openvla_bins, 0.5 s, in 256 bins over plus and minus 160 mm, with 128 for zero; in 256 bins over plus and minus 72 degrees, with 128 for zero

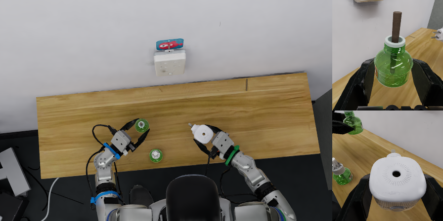R 116 76 1383, -76 -51 41, 61 -77 17, 55. L -78 50 1380, 70 -67 24, 71 69 -14, 45. Camera 1481, 0 -22 -97

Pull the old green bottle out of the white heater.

130 138 167 125 128 134 44 109 134 140 124 125 118 0
